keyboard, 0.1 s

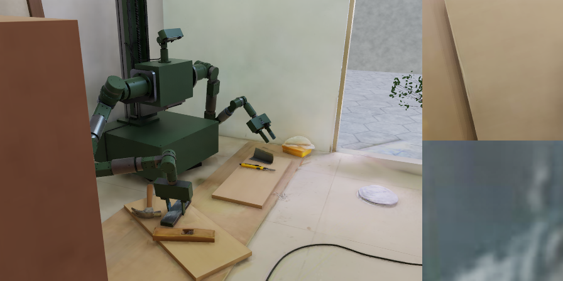R -150 838 1411, 6 98 18, 96 -1 -29, 59. L 347 740 2057, 55 71 -43, -65 4 -76, 64. Camera 885, 0 34 94, 100 0 0

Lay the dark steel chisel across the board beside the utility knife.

R> r4 x41
